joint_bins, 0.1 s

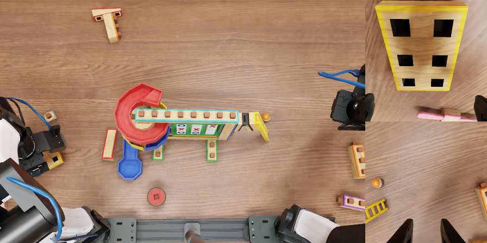R joints -21 78 74 -69 -1 -3, 270 -355 220, 28 -9 -96, -32 -95 0, 25. L joints 37 92 53 -49 -15 97, 187 442 68, -13 21 -97, -87 -50 1, 87. Camera 26 42 910, 31 -2 -95, -1 -100 2

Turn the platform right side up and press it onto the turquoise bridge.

128 128 128 128 128 128 69 128 129 128 129 128 128 240
